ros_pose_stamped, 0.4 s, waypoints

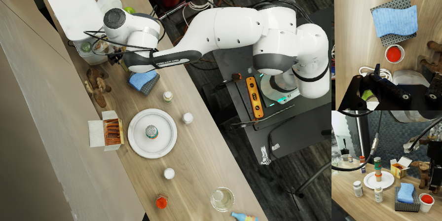R 619 -286 152, 2 1 -100, 94 34 2, 83. Camera 592 142 1321, -4 -14 -99, -95 32 0
pose: {position: {x: 0.6187, y: -0.2859, z: 0.1519}, orientation: {x: 0.576, y: 0.818, z: 0.009, w: 0.007}}
gripper: {position: 0.0826}

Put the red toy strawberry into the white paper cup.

pose: {position: {x: 0.6177, y: -0.2883, z: 0.1525}, orientation: {x: 0.580, y: 0.815, z: 0.000, w: -0.001}}
gripper: {position: 0.0825}
